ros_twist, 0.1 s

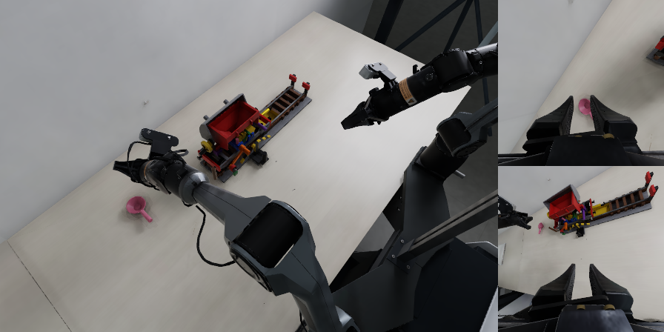R 222 -99 234, 53 33 -78, -11 -89 -45, 25. L 547 290 138, 65 -1 -76, -62 -60 -51, 30. Camera 103 413 797, 34 -40 -85, -76 -65 0

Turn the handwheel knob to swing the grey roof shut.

right_twist: {linear: {x: 0.000, y: 0.000, z: 0.000}, angular: {x: 0.00, y: 0.00, z: 0.00}}
right_gripper: {position: 0.026}
left_twist: {linear: {x: -0.027, y: -0.118, z: 0.021}, angular: {x: 0.13, y: 0.29, z: -0.64}}
left_gripper: {position: 0.030}
